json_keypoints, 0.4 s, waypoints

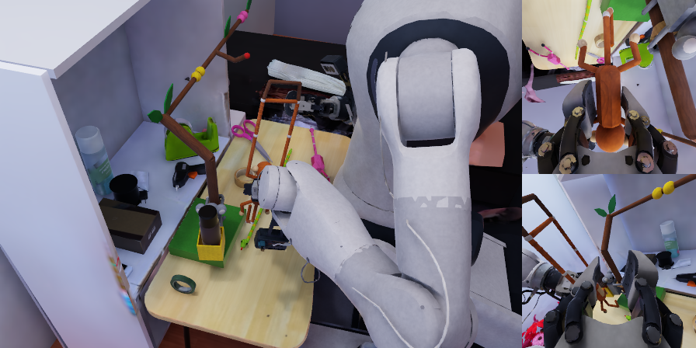R 259 -69 331, 82 51 26, 58 -69 -44, 30. L 280 97 200, 41 -57 -71, 90 37 22, 33. Camera 53 802 957, 22 -69 -69, -95 -30 0
{"right": {"points": [161.2, -130.8, 299.3, 244.9, -52.0, 341.9, 273.5, -86.3, 320.0]}, "left": {"points": [230.4, 165.7, 285.0, 303.5, 107.3, 205.4, 256.2, 87.6, 193.7]}}

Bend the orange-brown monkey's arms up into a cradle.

{"right": {"points": [159.4, -132.0, 314.4, 242.5, -54.2, 359.7, 271.3, -90.2, 341.6]}, "left": {"points": [253.8, 131.7, 273.9, 307.0, 76.4, 181.1, 289.1, 68.0, 178.0]}}
